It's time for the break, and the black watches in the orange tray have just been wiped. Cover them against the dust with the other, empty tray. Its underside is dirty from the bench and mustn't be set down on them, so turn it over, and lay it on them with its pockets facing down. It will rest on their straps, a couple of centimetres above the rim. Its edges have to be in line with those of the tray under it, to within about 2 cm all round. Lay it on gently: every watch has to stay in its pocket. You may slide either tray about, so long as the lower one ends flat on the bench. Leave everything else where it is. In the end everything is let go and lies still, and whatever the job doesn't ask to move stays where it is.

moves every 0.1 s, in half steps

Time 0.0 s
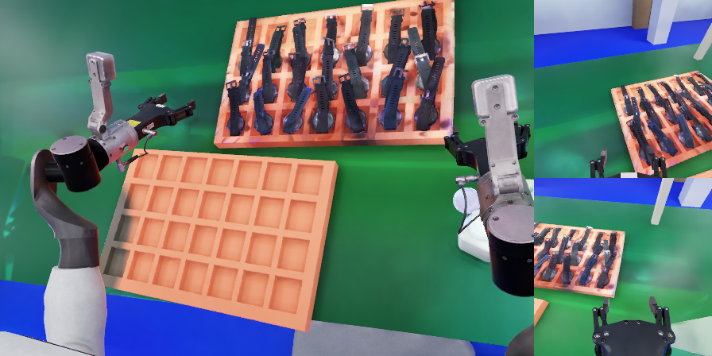C560 R519673330502556583600498499071e523667203 L383676373531559574592500461071e355660248

L499508482497498500500
L497514465496496502500
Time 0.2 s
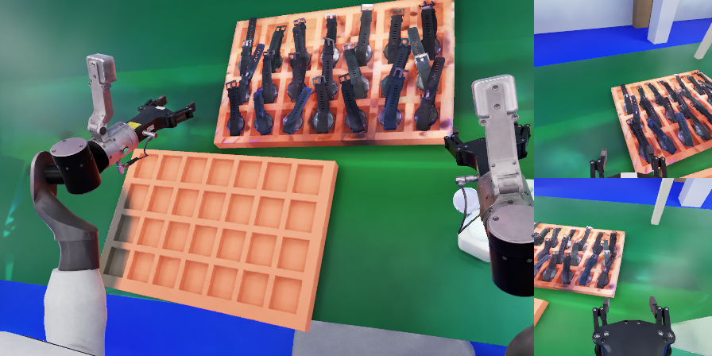C560 R519673330502556583600498499071e523667203 L382677371530560574592500462071e356660246

L497524446493494502500
L495528435493492502500
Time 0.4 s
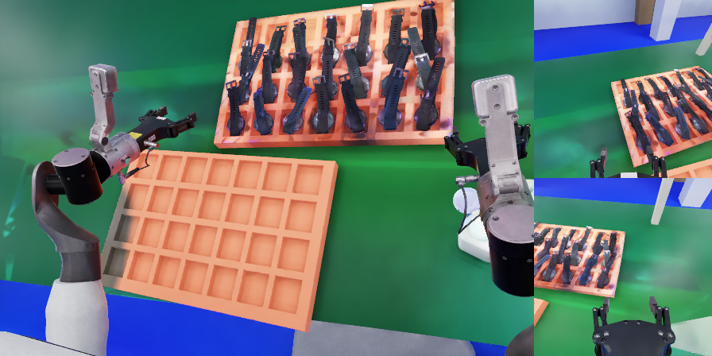C560 R519673330502556583600498499071e523667203 L382679365528562573593500464071e356662242

L496526441494492501500
L497526439493494502500
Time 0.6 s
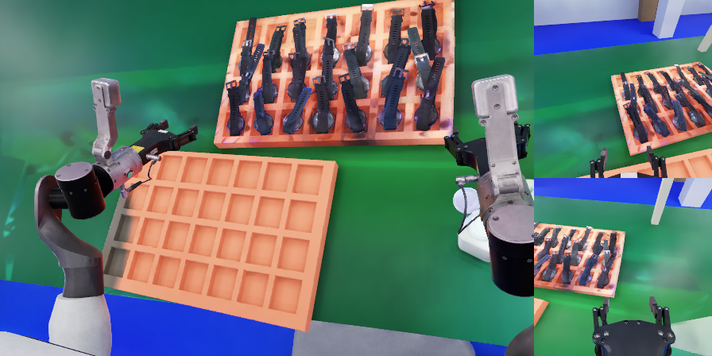C560 R519673330502556583600498499071e523667203 L382682359526564573594500466071e357663236

L494528434493492502500
L495526439493492502500
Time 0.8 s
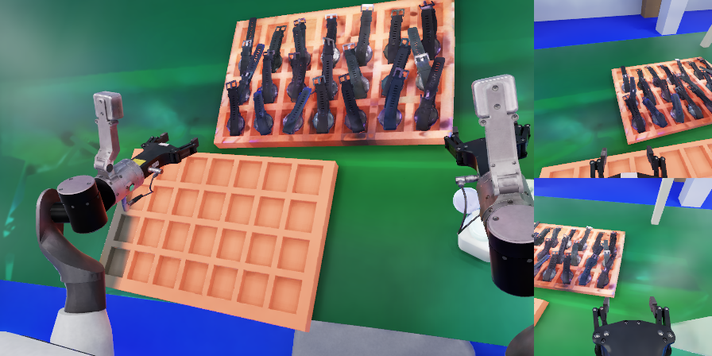C560 R519673330502556583600498499071e523667203 L381685353523565572595500469071e358664230

L496528438492492501500e504502444
L497528433492492501500e502500440
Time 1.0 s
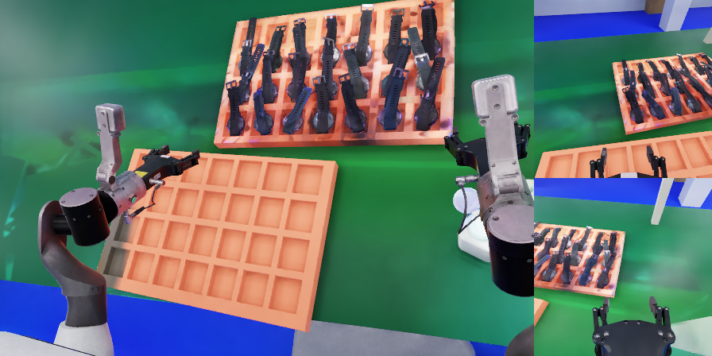C560 R519673330502556583600498499071e523667203 L381687347521567571596500472071e359665225

L494528437493494502500
L496524443493494502500
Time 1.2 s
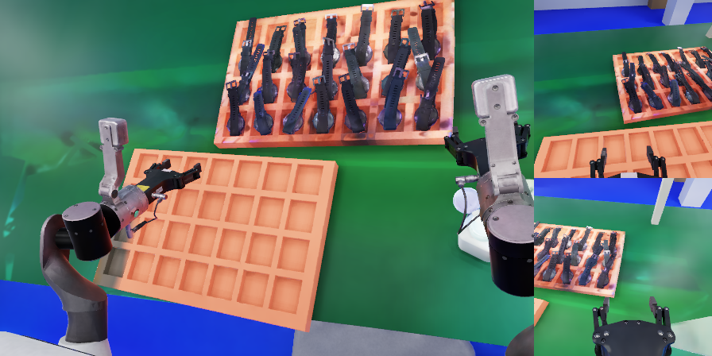C560 R519673330502556583600498499071e523667203 L380690341519569570597500474071e359665219

L496520451493494502500
L497518459494496501500
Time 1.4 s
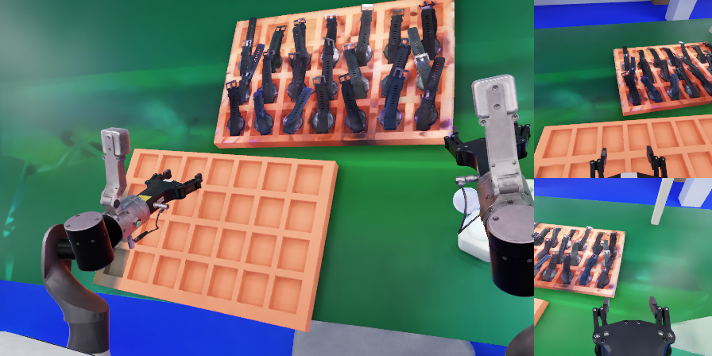C560 R519673330502556583600498499071e523667203 L380691336518571568597500475071e360664215

L496514466
L496510473499496502500
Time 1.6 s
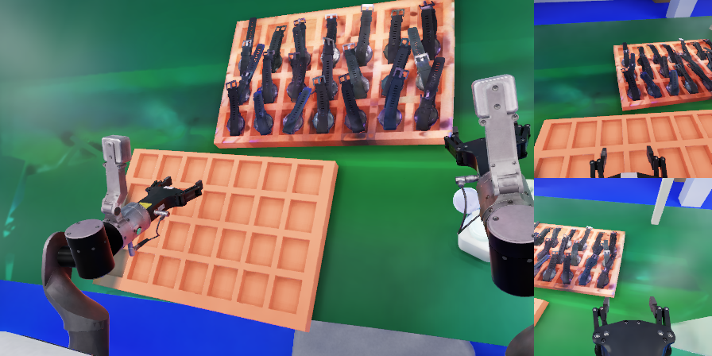C560 R519673330502556583600498499071e523667203 L380693333517571568597500476071e361664212

L497506485
L500506487497498500500
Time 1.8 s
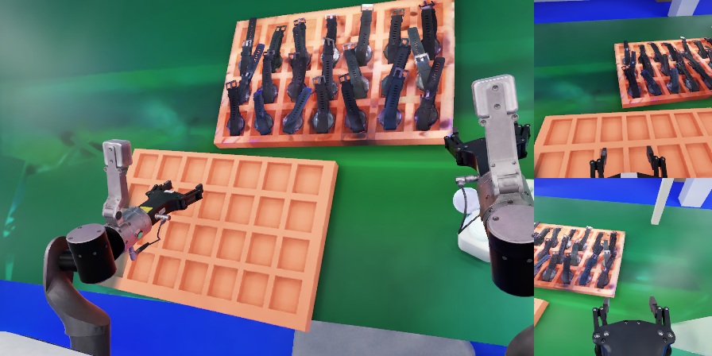C560 R519673330502556583600498499071e523667203 L380693332516572568597500477071e362664211

L497506488e490494490
L497506485e490492487
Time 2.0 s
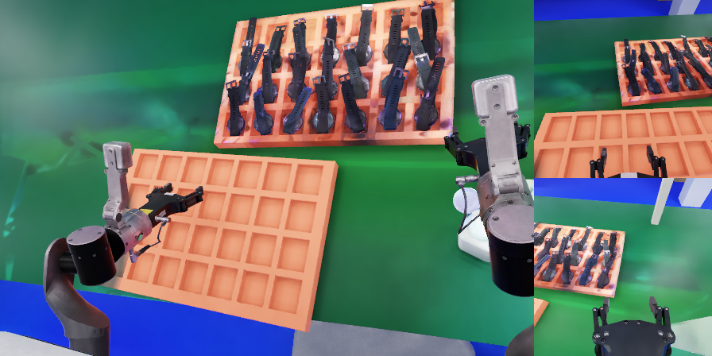C560 R519673330502556583600498499071e523667203 L380694330516572567597499478071e361664210

L497506485499498502500
L498506486
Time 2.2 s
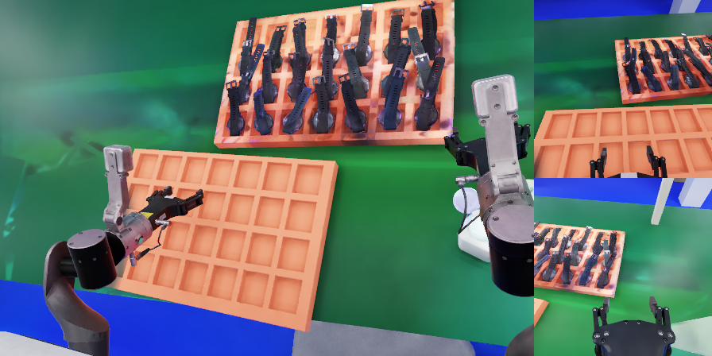C560 R519673330502556583600498499071e523667203 L380694329515573567598500478071e361663208

L500504487
L498502493
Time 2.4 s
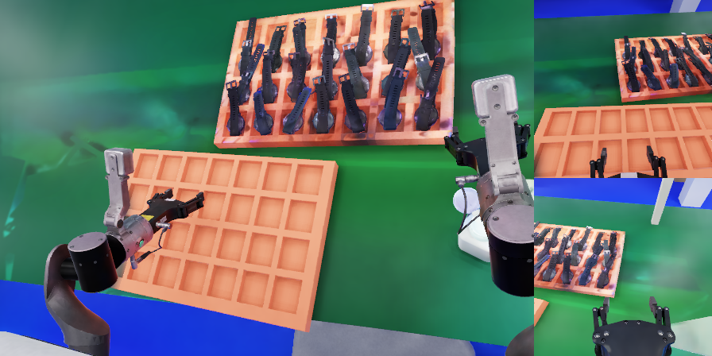C560 R519673330502556583600498499071e523667203 L380695328515573567598499478071e361663207

hold
hold
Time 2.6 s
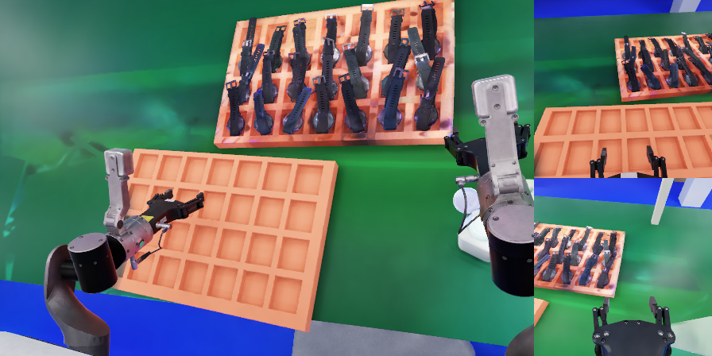C560 R519673330502556583600498499071e523667203 L380695328515573567598499478071e361663207

hold
L495522496499498502500
L495544493
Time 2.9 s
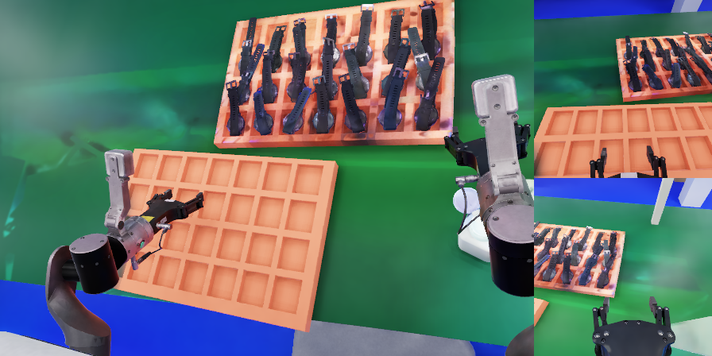C560 R519673330502556583600498499071e523667203 L379697328514572567598500479071e362663206

L497556490
L499554492
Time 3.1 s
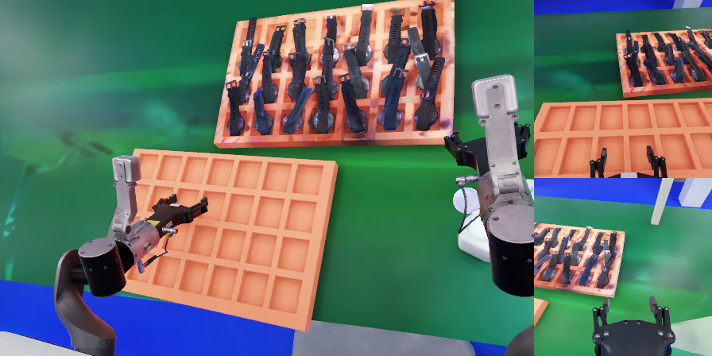C560 R519673330502556583600498499071e523667203 L379702327514573567598500479071e362662205

L501548493
L502546494
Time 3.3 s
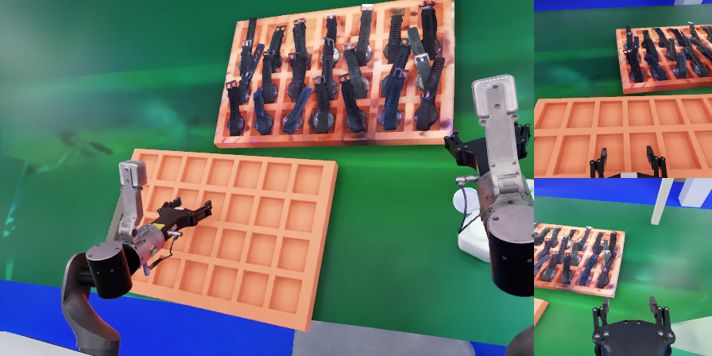C560 R519673330502556583600498499071e523667203 L379706327514573567598500479071e362662204

L498530483
L495518471e488484473
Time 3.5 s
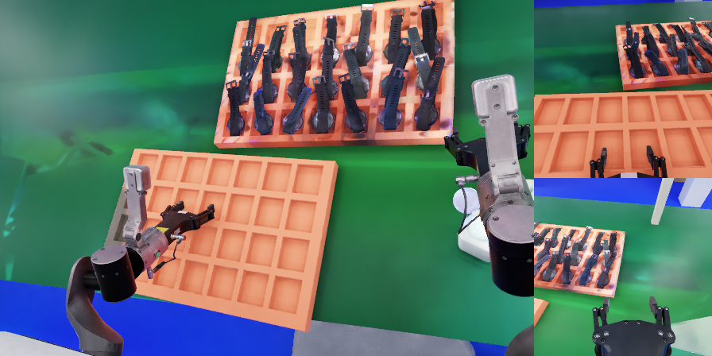C560 R519673330502556583600498499071e523667203 L379709325514573567598500479071e362661202

L492506458e490478461
L490502451499498502500
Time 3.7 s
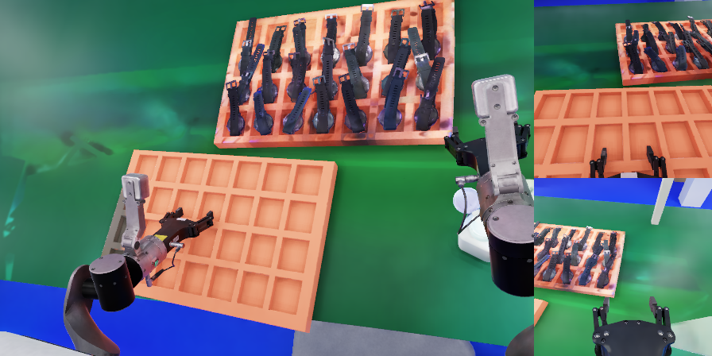C560 R519673330502556583600498499071e523667203 L378709321514573567598500480071e361659198

L493502448
L493506448497496500500
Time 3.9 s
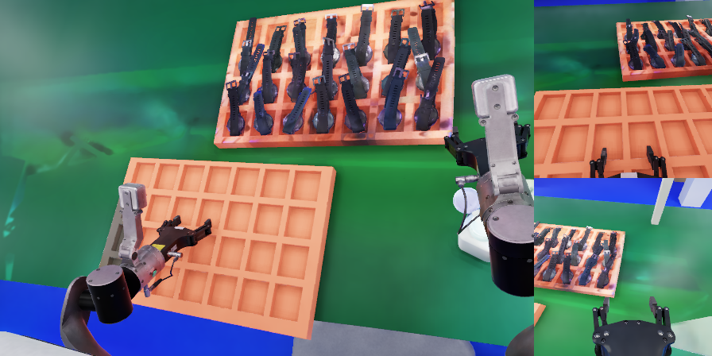C560 R519673330502556583600498499071e523667203 L377709317513573567598500480071e362657193

L494504462
L496502476
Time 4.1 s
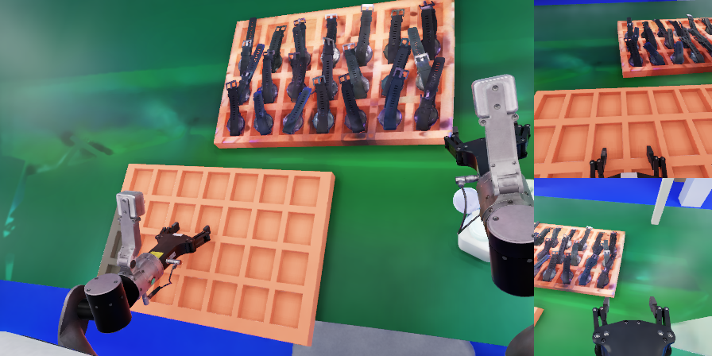C560 R519673330502556583600498499071e523667203 L377708314513573567598500481071e363656190

L497480488502496497500
L501460493505492494500
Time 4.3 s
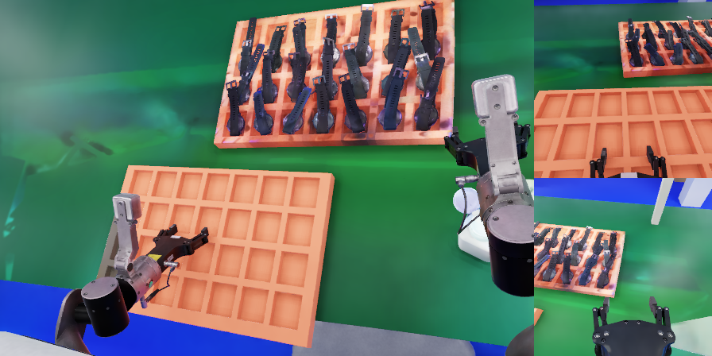C560 R519673330502556583600498499071e523667203 L376706313512572568599499483071e364655189

L502448497507490491500
L502448497509490492500
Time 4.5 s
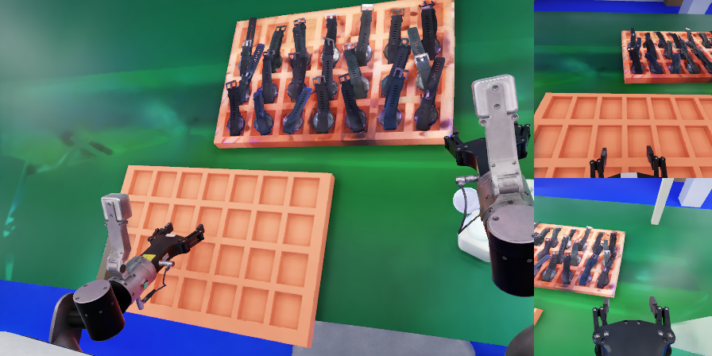C560 R519673330502556583600498499071e523667203 L377701313512570571599497486071e366655187

L500470497505494497500
L501490498
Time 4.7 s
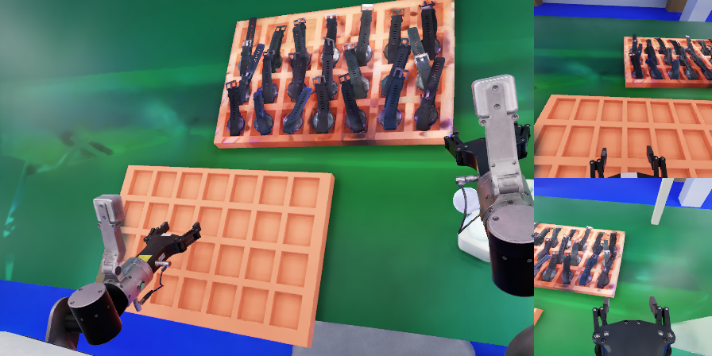C560 R519673330502556583600498499071e523667203 L377698312512568572599496488071e368654186

hold
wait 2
L501500486502496491489
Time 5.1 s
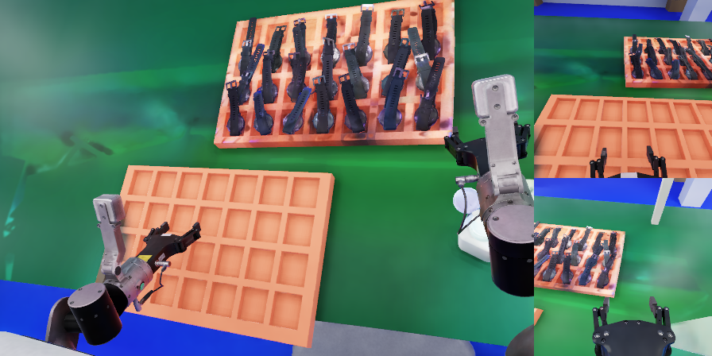C560 R519673330502556583600498499071e523667203 L377698312512568572599495488069e368654185

L501498470504492485489
L500500446506486477492
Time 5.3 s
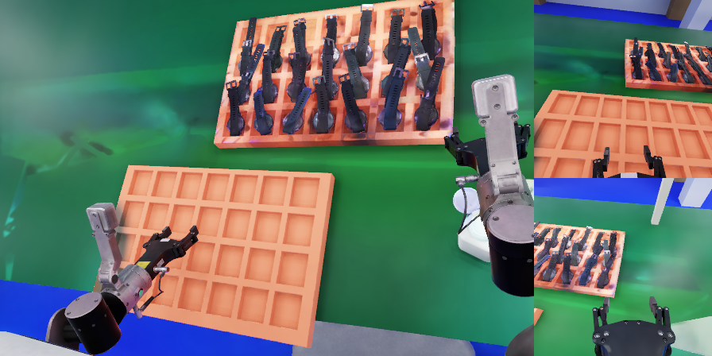C560 R519673330502556583600498499071e523667203 L377697309514565575599488492061e372651180

L501498434509482469500
L499502425509480469500e534422422
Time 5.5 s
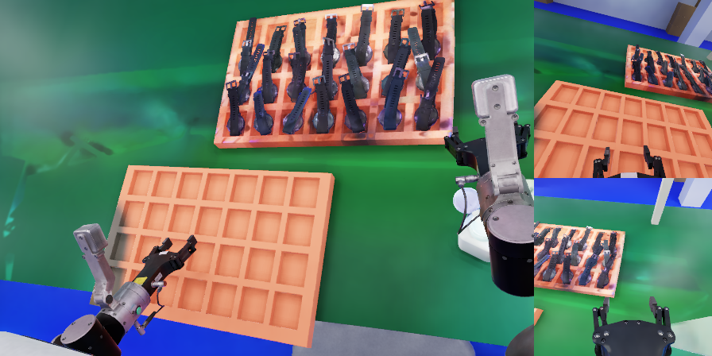C560 R519673330502556583600498499071e523667203 L378696303516560579597477497060e377645173

L497502423509480469500e519414431
L500506420506482469500
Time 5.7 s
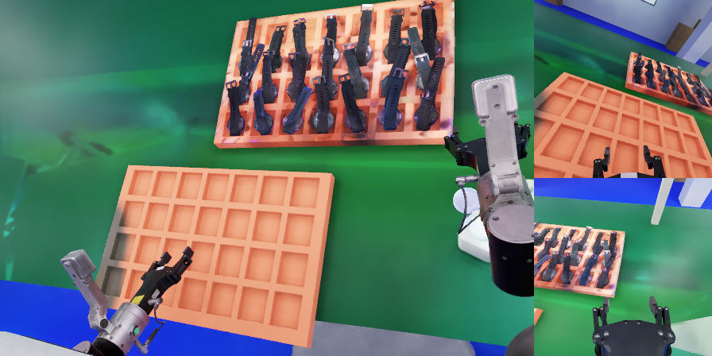C560 R519673330502556583600498499071e523667203 L378695296518554582594466502060e379637166

L500506420508482468500
L497504423508480468500e520422459
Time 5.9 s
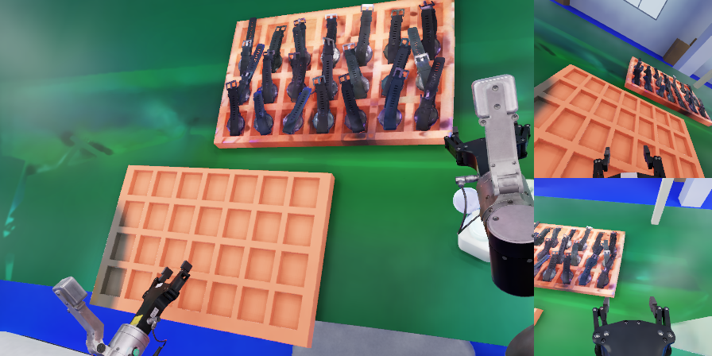C560 R519673330502556583600498499071e523667203 L378695289518548586589454507060e383630162

L497506423506480469500e503424467
L504508421506484469500
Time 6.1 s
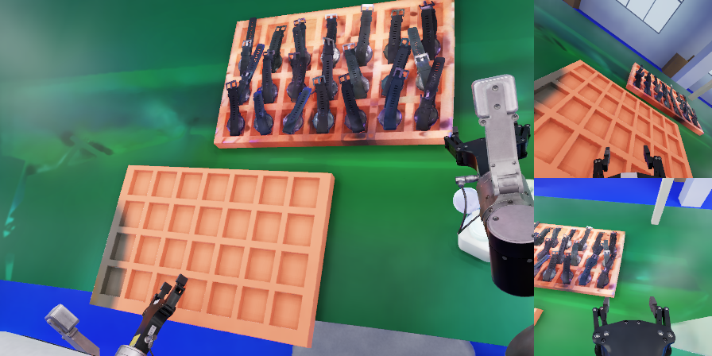C560 R519673330502556583600498499071e523667203 L378694282518543589582444511060e384623159

L503506423508482468500
L500504423508480468500e504444485
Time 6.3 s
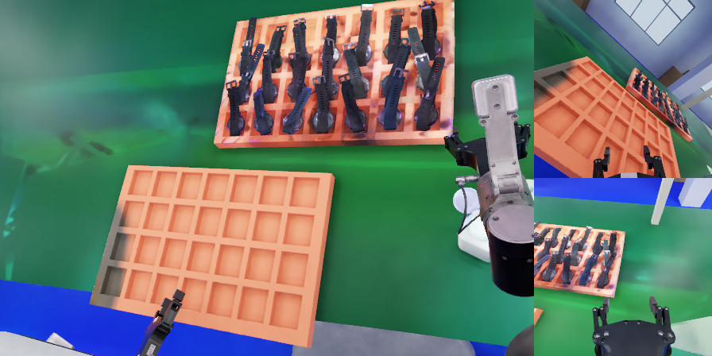C560 R519673330502556583600498499071e523667203 L377694275516537592574434514060e387617157

L501504424508480468500e487446487
L507508424508484468500
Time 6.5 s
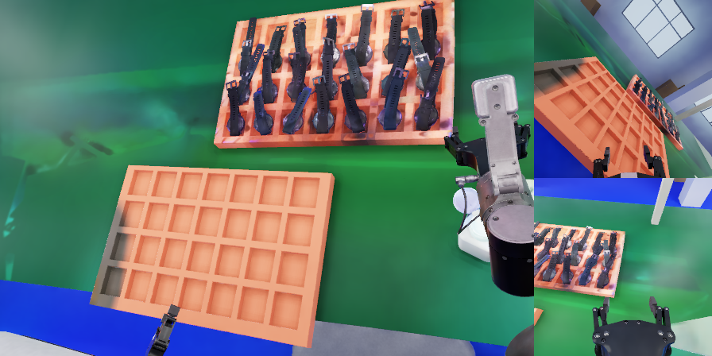C560 R519673330502556583600498499071e523667203 L378694267514532594565425516060e386613156

L505506427508484468500
L505514440509484466500e481488498
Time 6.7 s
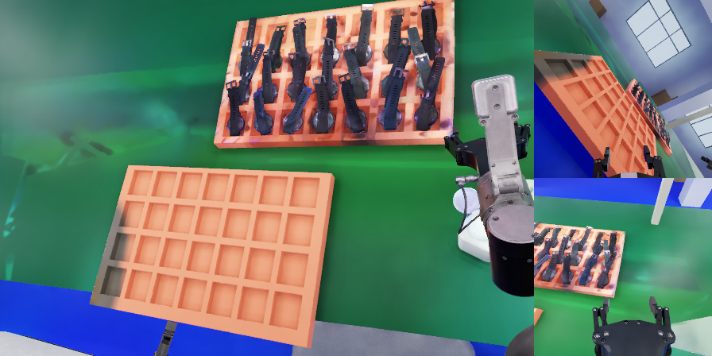C560 R519673330502556583600498499071e523667203 L377694261511526596554418516060e386611156

L506522454509486466500e463506504
L514536473510492465500
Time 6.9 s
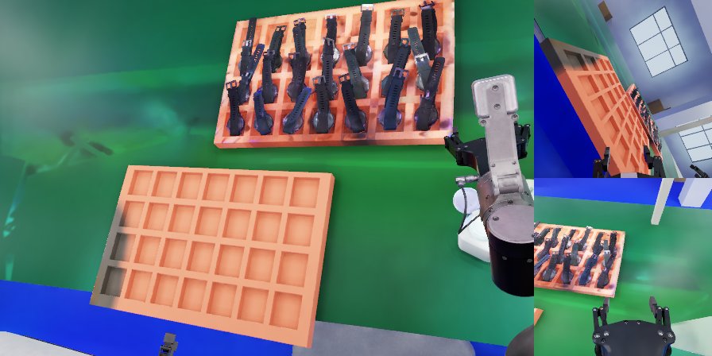C560 R519673330502556583600498499071e523667203 L378696257509521597543411516060e383612156

L513542490513492464500
L514546501515492466500e464568523
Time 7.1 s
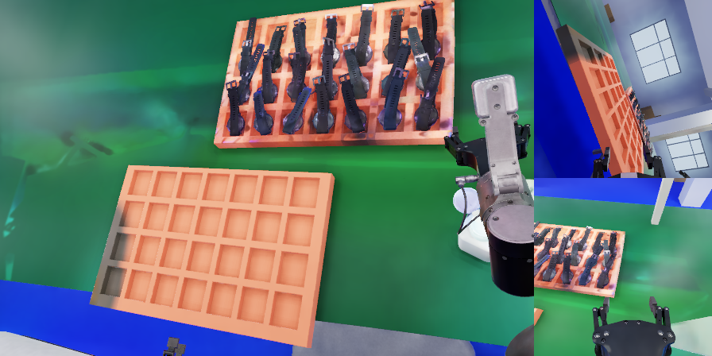C560 R519673330502556583600498499071e523667203 L379700256508515599530405512060e382618158

L515544504512494469500e456564526
L516532502508500481500
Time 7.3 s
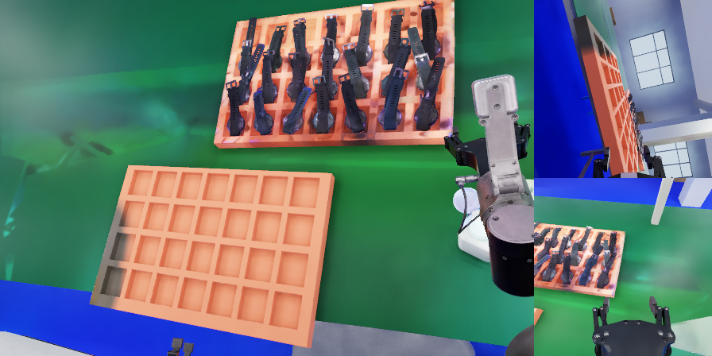C560 R519673330502556583600498499071e523667203 L380704256507511599521403509060e378623160

L512526504508498483500
L508524503508496481500e475538521
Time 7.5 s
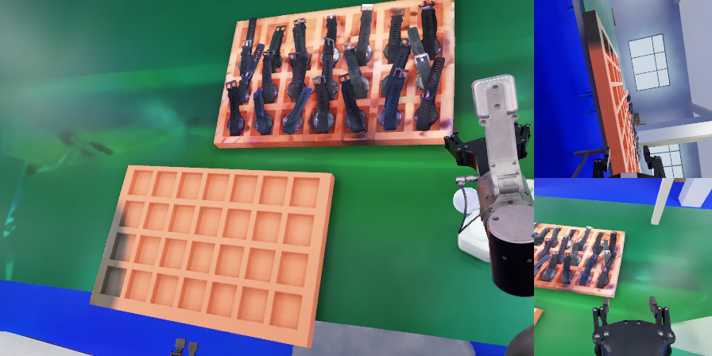C560 R519673330502556583600498499071e523667203 L380706257506507600515401506060e377627161

L508524503507496482500e470534522
L512520502504500488500
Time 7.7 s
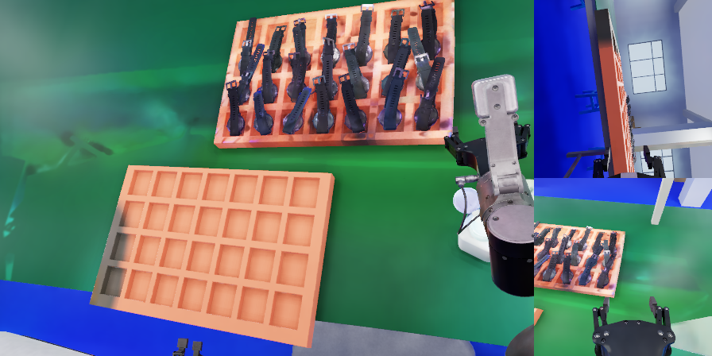C560 R519673330502556583600498499071e523667203 L381708257505505600509400504060e375630163

L509516502505500491500
L506514502505500491500
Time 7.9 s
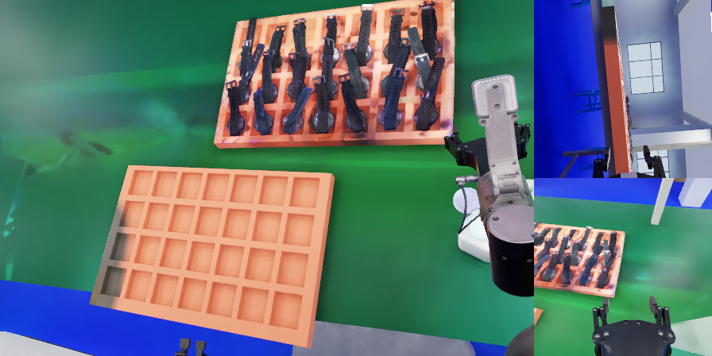C560 R519673330502556583600498499071e523667203 L381710257505503600506400503060e374632164

L504516501503498490500e485522516
L506516502504498488500e485522516
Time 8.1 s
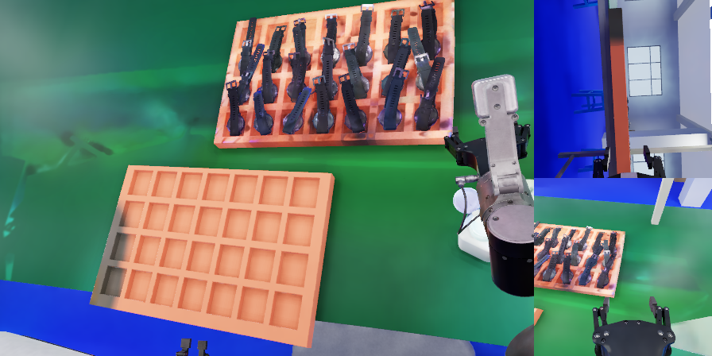C560 R519673330502556583600498499071e523667203 L381711257504502600502400502060e373634166

L509510502503502492500
L503504502
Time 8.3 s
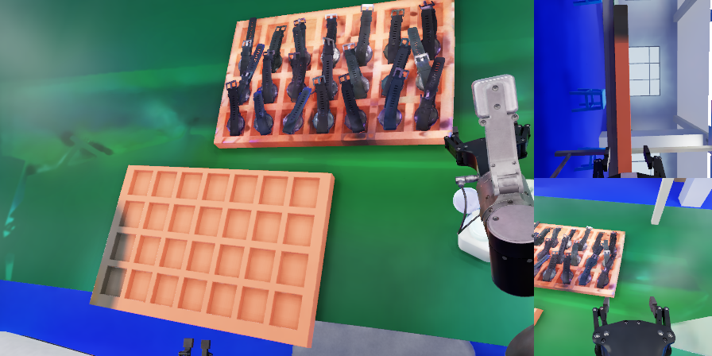C560 R519673330502556583600498499071e523667203 L382712257504501600500400501060e373636167

hold
hold
hold
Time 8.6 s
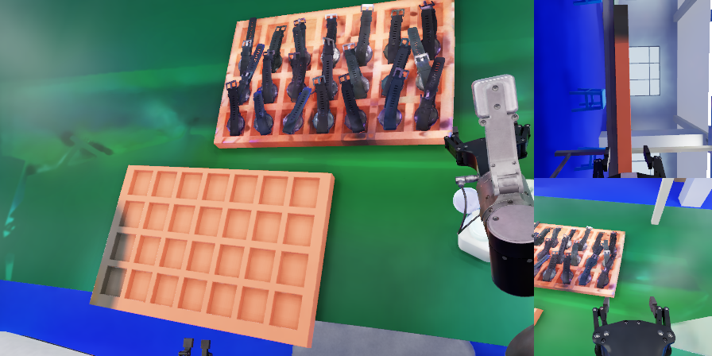C560 R519673330502556583600498499071e523667203 L382712257504501600500400501060e373636167

L502502514500500500488
L502502527500500500488
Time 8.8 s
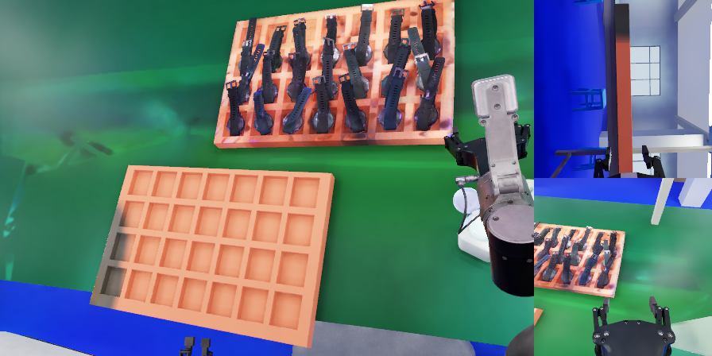C560 R519673330502556583600498499071e523667203 L382712259504501600499400501053e373636167

L501498534502500501493
L501498531
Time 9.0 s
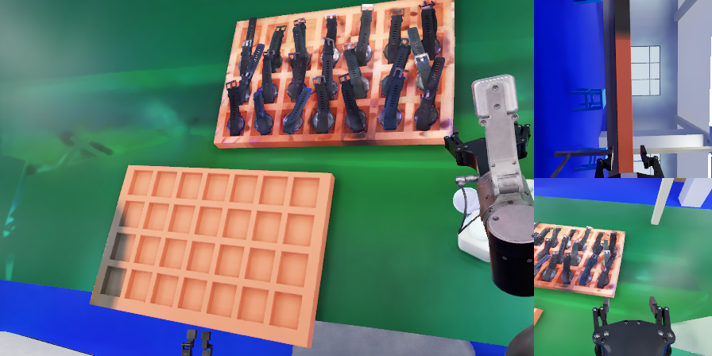C560 R519673330502556583600498499071e523667203 L382712262504501600500400501049e373638168

L499500527
L498498522
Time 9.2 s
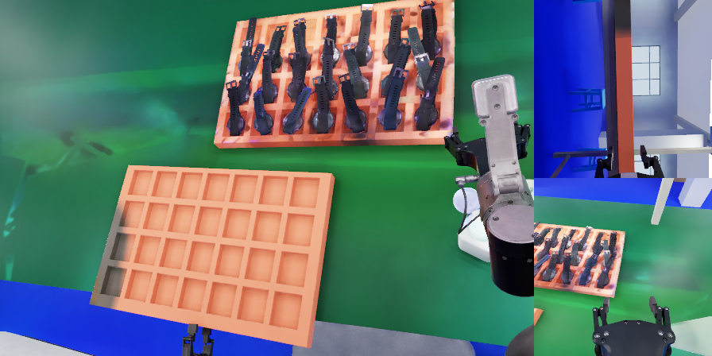C560 R519673330502556583600498499071e523667203 L383712264504500600500400500049e372638169

L499498517e485506509
L499500517e485506509
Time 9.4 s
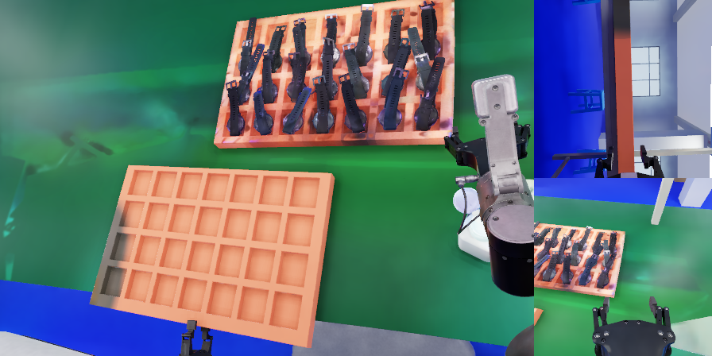C560 R519673330502556583600498499071e523667203 L382712266504500600500400500049e371639169

L505500517
L502498517
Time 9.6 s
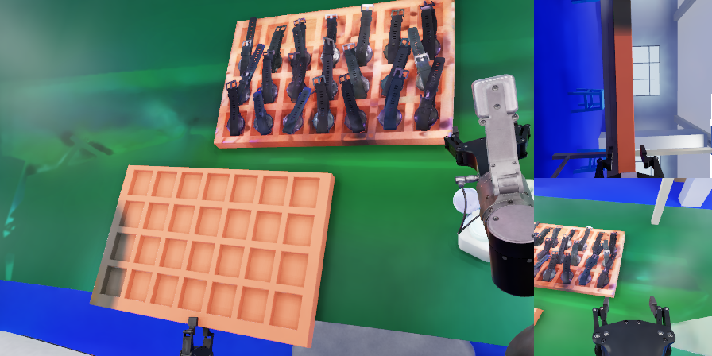C560 R519673330502556583600498499071e523667203 L382712267504500600500400500049e371639170

L500498513
L499500507500500500460
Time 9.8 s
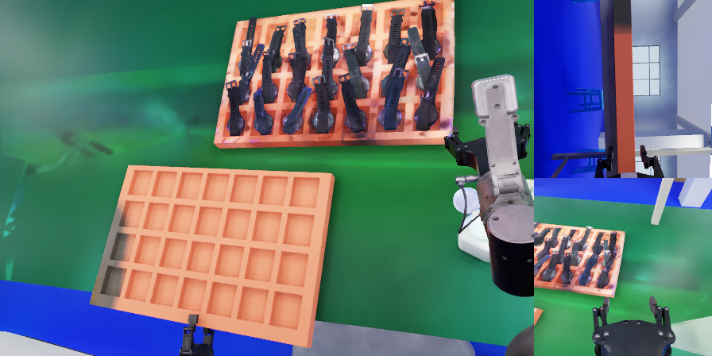C560 R519673330502556583600498499071e523667203 L383712268504500600500400500043e370640170

L499500502500500500460
L499500502500500500463
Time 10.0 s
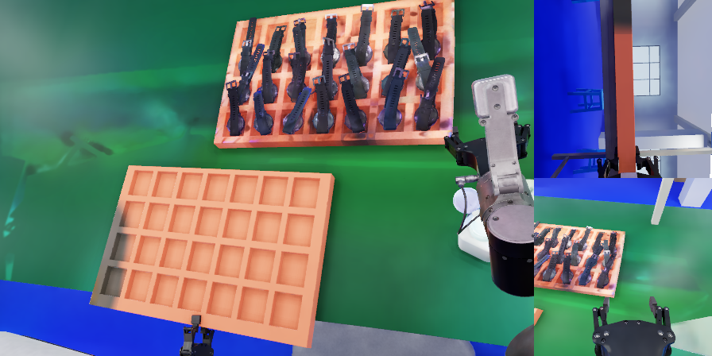C560 R519673330502556583600498499071e523667203 L382712268504500600500400500026e370640170

L499500502502500501474
L499500502500500500474
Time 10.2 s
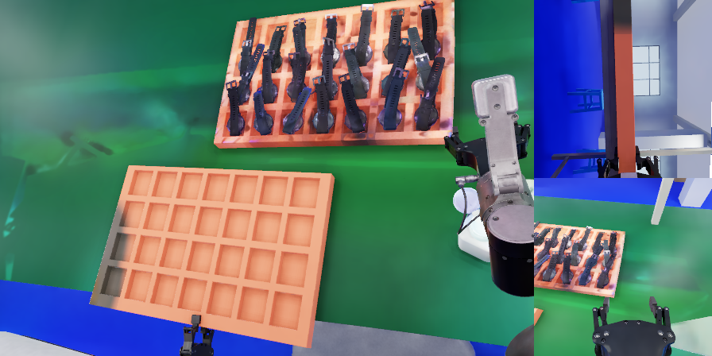C560 R519673330502556583600498499071e523667203 L382712268504500600500400500027e370640170

L500498500500500500474
hold
